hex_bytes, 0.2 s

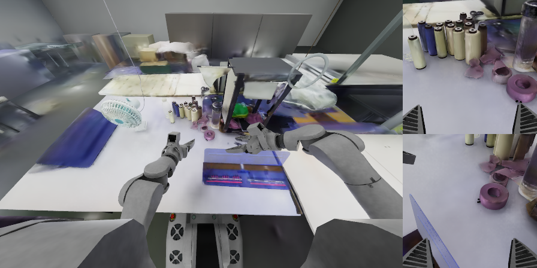R 180 521 381, -54 71 45, 64 -1 77, 99. L -101 517 409, 9 53 84, 99 0 -11, 112. Base. Head 0 48. Camera 674, 0 75 66, 100 0 0

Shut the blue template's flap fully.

75A7D486B8387A77F62A7800800800800800800115800800800800800
